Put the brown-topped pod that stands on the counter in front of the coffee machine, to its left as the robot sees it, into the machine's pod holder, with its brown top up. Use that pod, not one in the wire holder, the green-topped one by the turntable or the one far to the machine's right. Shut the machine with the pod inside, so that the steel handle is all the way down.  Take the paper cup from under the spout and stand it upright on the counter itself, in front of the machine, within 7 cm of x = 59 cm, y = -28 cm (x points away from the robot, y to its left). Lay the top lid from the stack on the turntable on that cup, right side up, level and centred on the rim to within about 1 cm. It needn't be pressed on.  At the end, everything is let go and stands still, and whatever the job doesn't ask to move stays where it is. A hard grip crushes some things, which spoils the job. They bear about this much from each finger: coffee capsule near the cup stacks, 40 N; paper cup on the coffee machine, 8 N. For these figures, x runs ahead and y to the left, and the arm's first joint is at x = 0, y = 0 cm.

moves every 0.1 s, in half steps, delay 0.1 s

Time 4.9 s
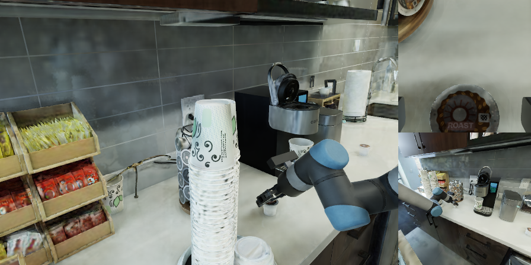C519 R550621430468577555587500550085

hold
R502500499500500500469
R502500499500500500483
hold
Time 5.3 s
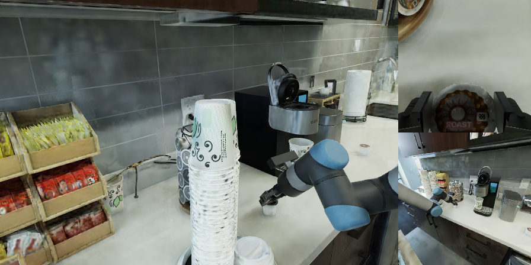C519 R550621430468577555587500550045

hold
R503478497
R506456493
R515416488
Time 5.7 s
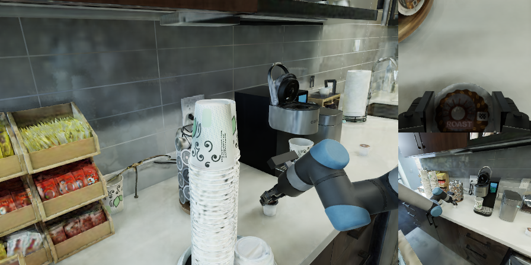C519 R551620430468577555587500550042

R522382485
R547352500
R569332513
R593326531
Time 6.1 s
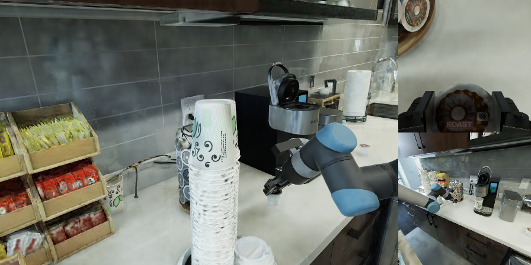C519 R553611429468577555587500550042

R610326544
R622328553
R629330559
R631332564
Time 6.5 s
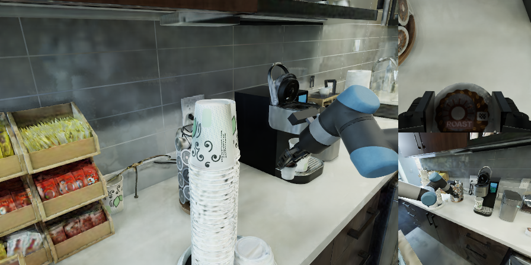C519 R566588434468577555587501550042

R634336567
R637342575
R640348582
R641356592
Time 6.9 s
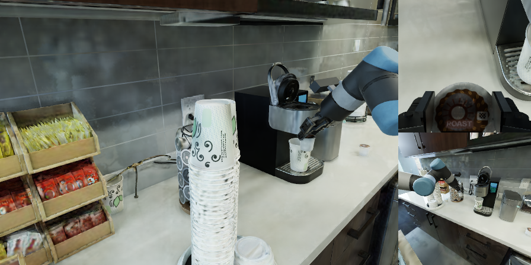C519 R582569442468577555587501550042

R645366602
R637384603
R628398604
R605422587
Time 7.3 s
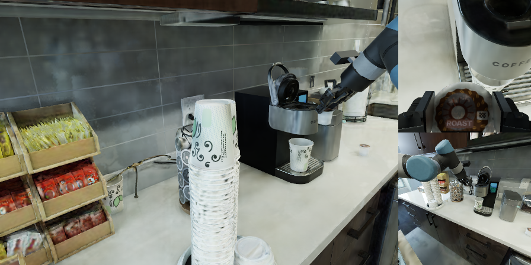C519 R597554452468577555587500550042

R585440573
R557462549
R535478532
R520488518
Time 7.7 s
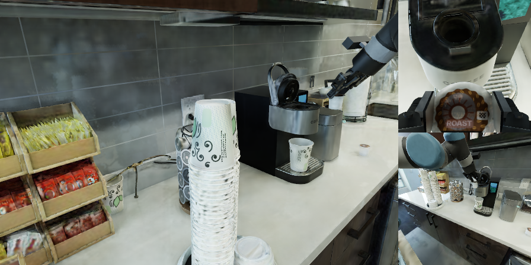C519 R610544462468577556587500550042

R510494509
R504498505
hold
hold
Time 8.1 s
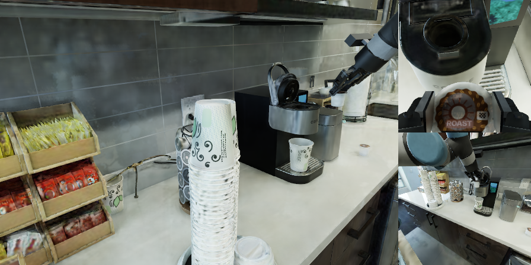C519 R612543464468577555587500550042

R497502497
R497502497
R497502497
R497502497
R497500497
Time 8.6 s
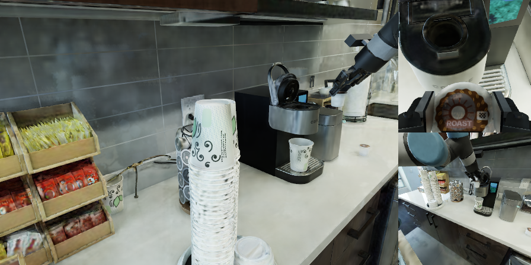C519 R612543464468577555587501550042

R497498499
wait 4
R485500516
R472500534
R446502567
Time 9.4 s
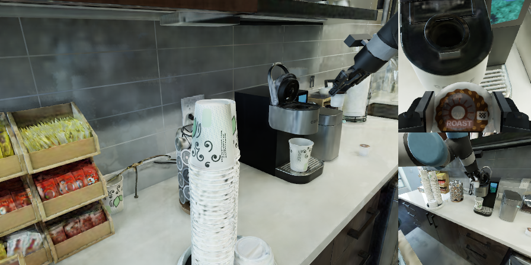C519 R611543465468577555587500550042

R424504595
R409506615
R398506626
R408506613
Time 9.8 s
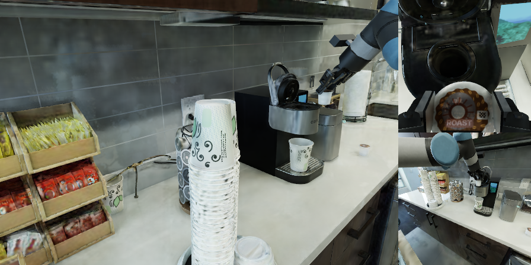C519 R603543474468577555587500550042

R419508598
R445518570
R466530545
R482544526
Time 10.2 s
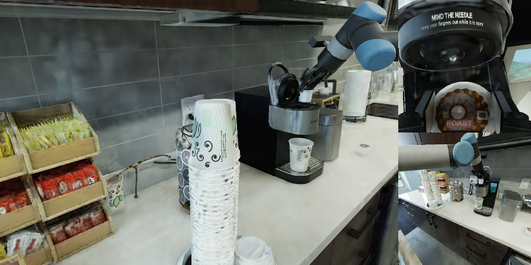C519 R593543486468577556587500550042

R490552514
R496558508
R498562505
R500556504
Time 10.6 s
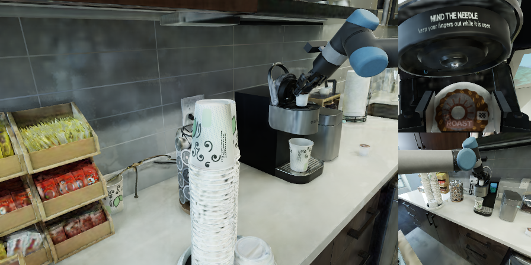C519 R591548488468576556587500550042

R501552502
R501538502
R501528502
R501520502
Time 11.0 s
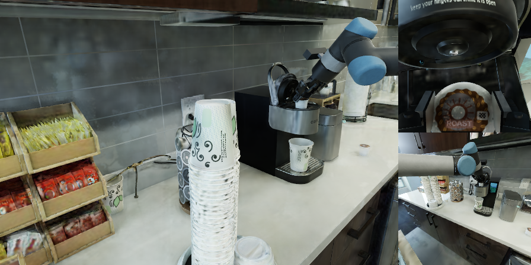C519 R591553488468576556587500550042

R501516502
R501514502
R501512502
R501508502
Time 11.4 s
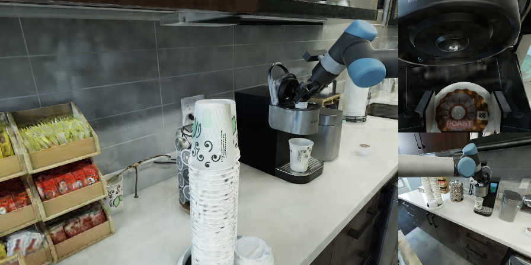C519 R591554488468577556587500550042

R501504502
hold
hold
hold
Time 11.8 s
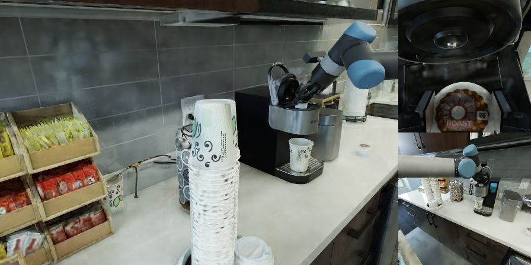C519 R591555489468577555587501550042

hold
R500496500
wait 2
R500496500500500500540
R500498500500500500540
R502498499500500500540
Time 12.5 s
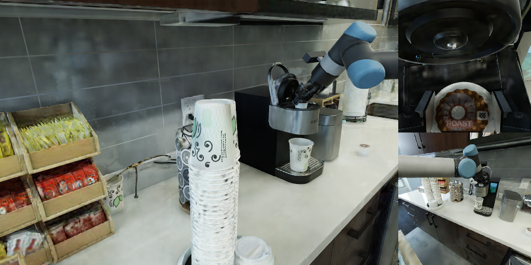C519 R591555489468577555587501550042

R502498499500500500540
R502498499500500500531
R501498497500500500517
R505484492
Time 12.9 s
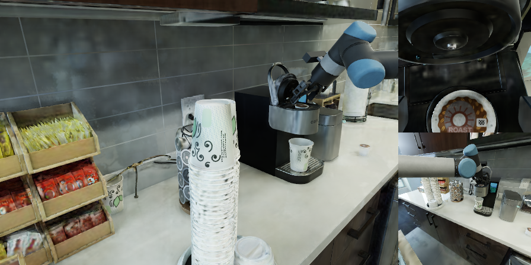C519 R591555489468577555587501550082

R509472484
R514452469503504501500
R518436457505508502500
R516426441515520505500
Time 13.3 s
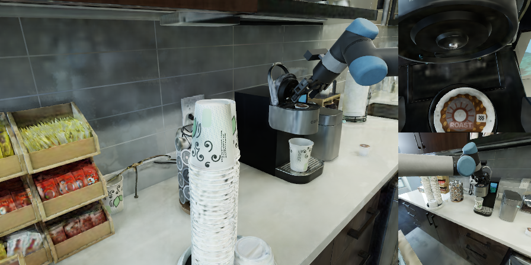C519 R592552487468577555587501550085

R513422427522534509500
R509426422527540509500
R507430421528544511500
R503444433525538510500
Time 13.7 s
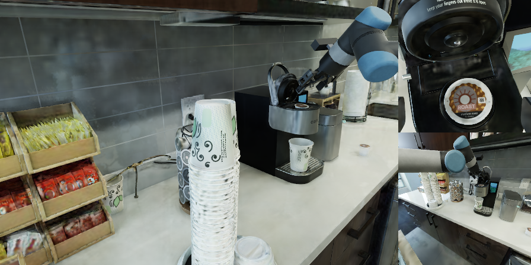C519 R594544480472573563591500541085

R501454444521532509500
R499470462515522507500
R499482475510514505500
R497492486505506502500
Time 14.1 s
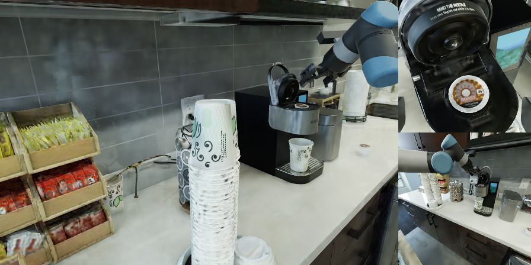C519 R594537473480564574597500526085

R496496491
R496500495
R497500497
hold
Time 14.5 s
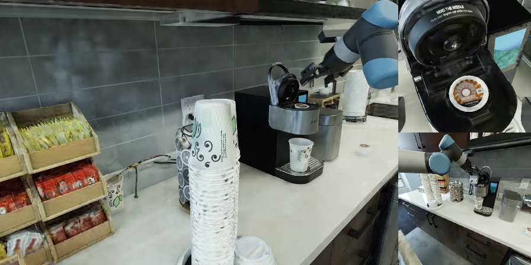C519 R594536471481563575597500524085

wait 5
R486490509504508500500
R475478518511516500500
R447456535522530500500
R425436550530542501500
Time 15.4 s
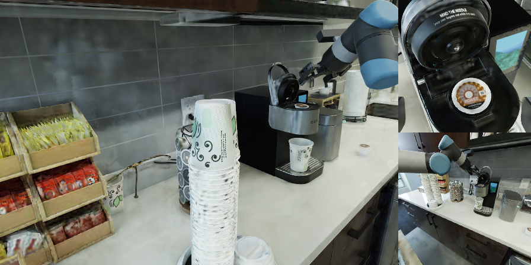C519 R593535472483562577598500522085

R404424570542554504500
R390416584548564503500
R398432609554568501500
R408452626554570497500
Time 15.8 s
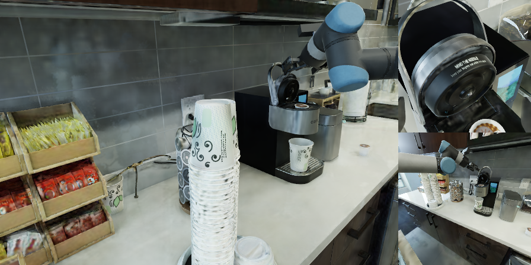C519 R583527480500549587600498501085

R435478633547560495500
R458500633537548497500
R484516623525532497500
R505526616515520499500
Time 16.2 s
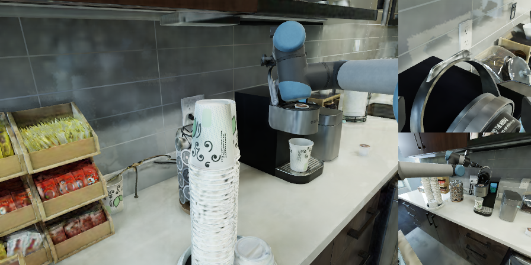C519 R574522495524531592597499475085

R515522586508510499500
R519516561504504500500
R532500518
R544486486
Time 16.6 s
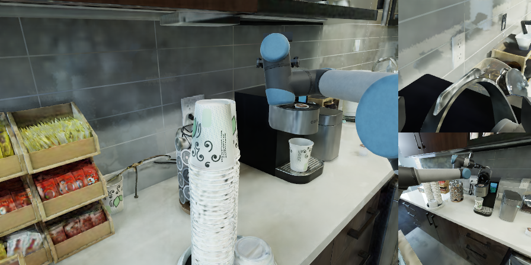C519 R574524506529526592595500469085

R563480451498498501500
R577474426497494499500
R591482413496482500500
R604494406496470500500
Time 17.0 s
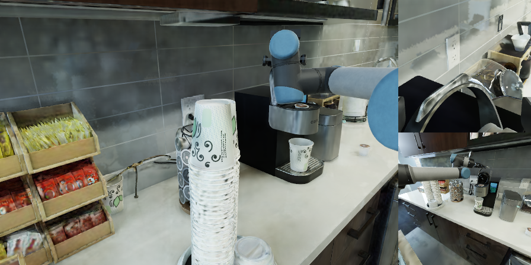C519 R580522502528526592596500471085

R609518408494460500500
R612536411494454500500
R610560418492450501500
R606578424492448501500
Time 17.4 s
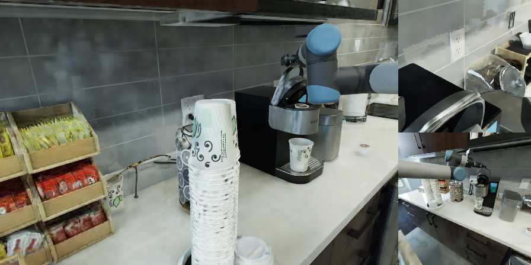C519 R592523491513528595599500486085

R595596435491448499500
R586610444491448499500
R569608457493454498500
R555604469494460500500
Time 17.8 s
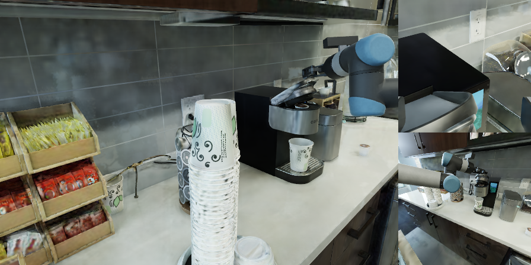C519 R603533483492532595600500508085

R539590479496468500500
R529578485496476500500
R521560492497484499500
R514546497498490501500
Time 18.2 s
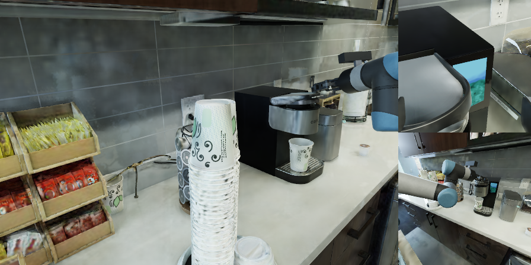C519 R608544480479534592597500523085

R510536498
R509530501
R509524501
R507518502
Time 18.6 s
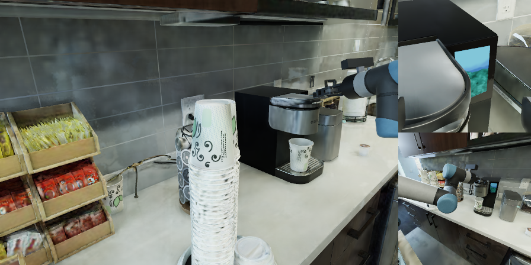C519 R608548479475534591597500526085

R507514502
R507512502
R507510502
R507508502
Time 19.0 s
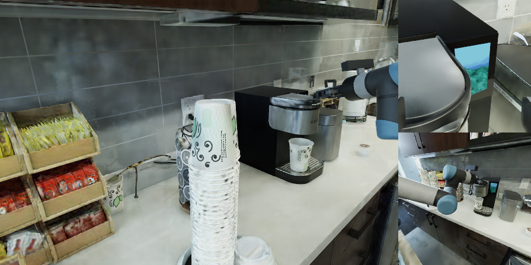C519 R608549479475534591597501526085

R507508502
R505506502
R503504503
R503504501
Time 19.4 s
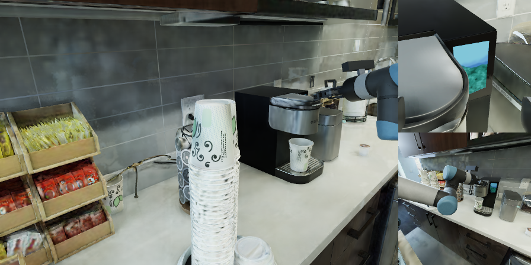C519 R609549479475534591597501526085

R503504501
R503504501
R503504501
R503504501
R503504501
R503504501
R503504501
R503504501
R506498483
R509492462
R495498425502496499500
R477504393503492501500
R461534372504488500500
R450564361507486502500
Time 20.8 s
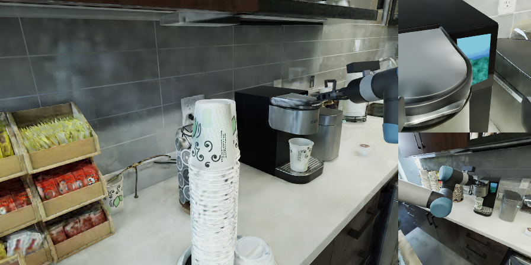C519 R609550474475534591596501527085

R457610390506490500500
R468648420504492500500
R480674452
R488692473
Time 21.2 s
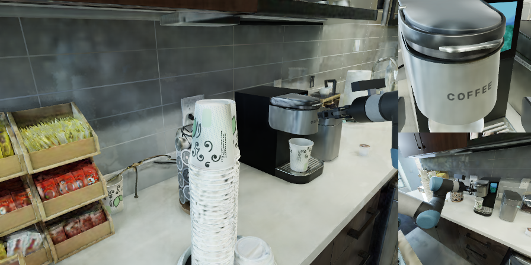C519 R604560459470532590595501531085

R493688486
R495680491
R496646495
R497618497
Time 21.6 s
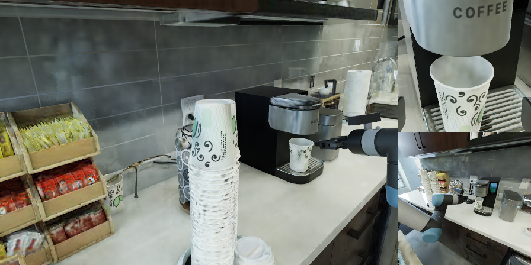C519 R603585456469532590595500533085

R497576497
R497546499
R497522499
R497510499
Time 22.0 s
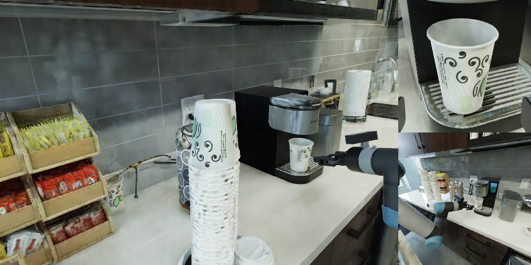C519 R603597456469532590595500533085

hold
hold
hold
hold
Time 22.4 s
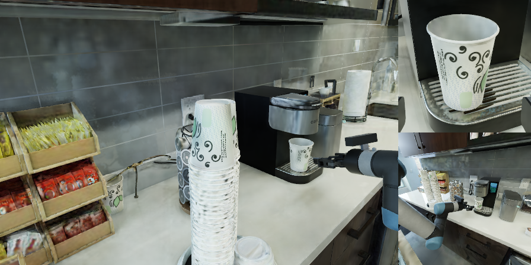C519 R603598456469531590595500533085

hold
R494508513
R489520528
R482542554
R475562576
R469570593
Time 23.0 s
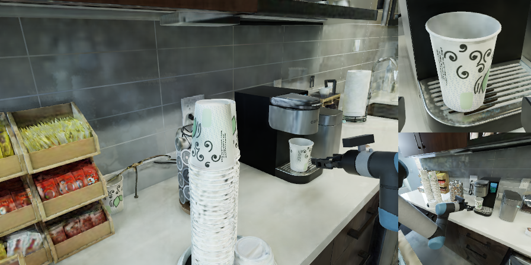C519 R602600459469531590595500533085

R464572603
R464562603
R464550603
R463536601
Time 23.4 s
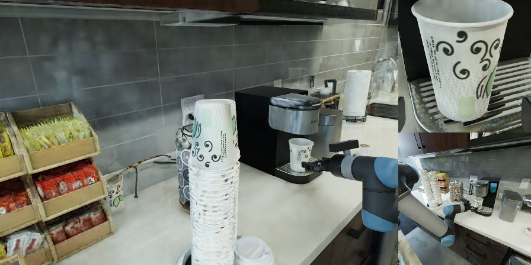C519 R598608470469531590594500533085

R465526601
R467518589
R472514579
R480508555
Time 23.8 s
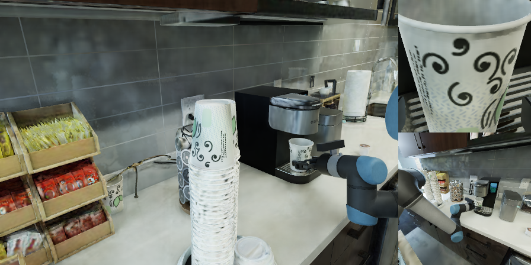C519 R594612482469531590594500533085

R485506535
R492502520
R495502510
R498500505
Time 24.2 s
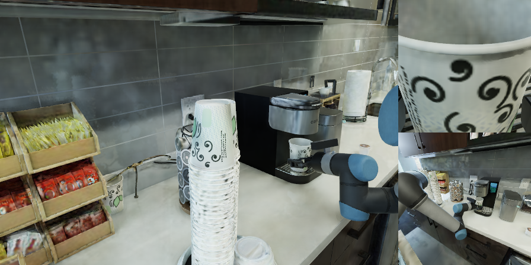C519 R593613487469531590594500533085

R497500503
hold
hold
hold
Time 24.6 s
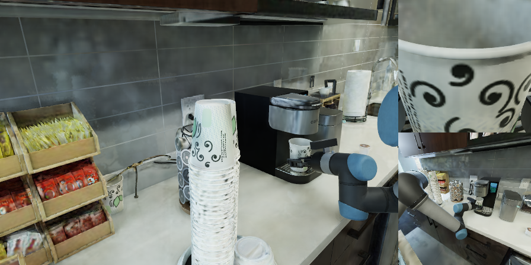C519 R592613488469531590595500533085

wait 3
R502500499502500499492
R502500499502500499492
R502500499502500499492
hold
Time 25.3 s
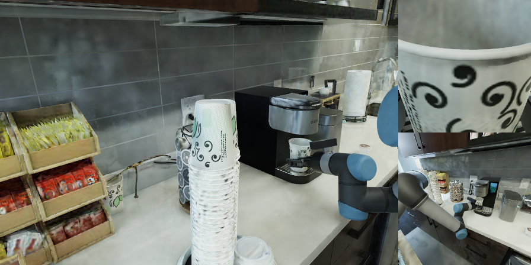C519 R592613488469531590595500533082

R502480499
R500462500
R500438500
R500420500
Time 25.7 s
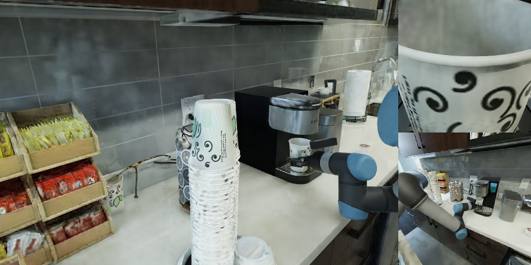C519 R592611488469531590594500533077

R508422480
R515430460
R526448426
R535466399
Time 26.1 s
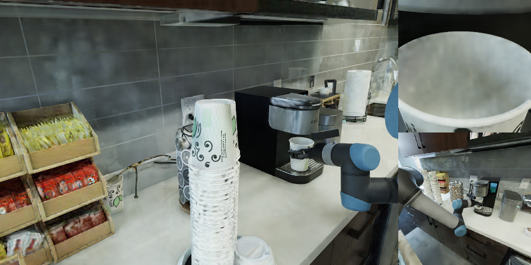C519 R593603486469531590594500533077

R542478378
R546486365
R547494358
R547502358
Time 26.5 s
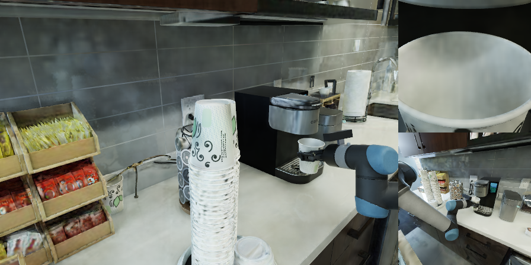C519 R597601472469531590594500533077

R542526378
R534550397
R526562426
R518568451
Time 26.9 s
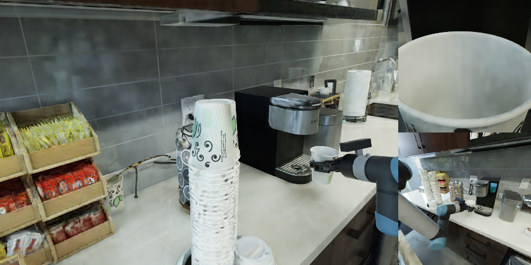C519 R602604457469531590594500533077

R510554471
R507536485
R505520492
R503510497
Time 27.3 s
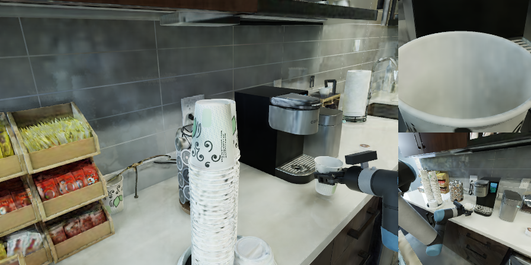C519 R603610453469531590594500533077

R503506497
R504502499
hold
hold
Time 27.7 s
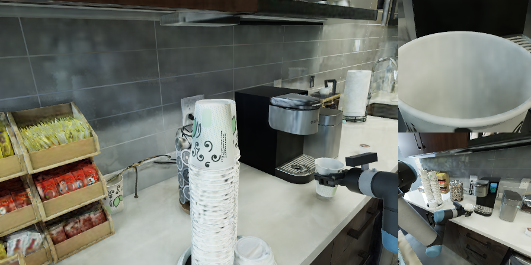C519 R604612452469531590595500533077

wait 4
R498508501
R498516501
R498524501
R498530501
R498532501
R498534501
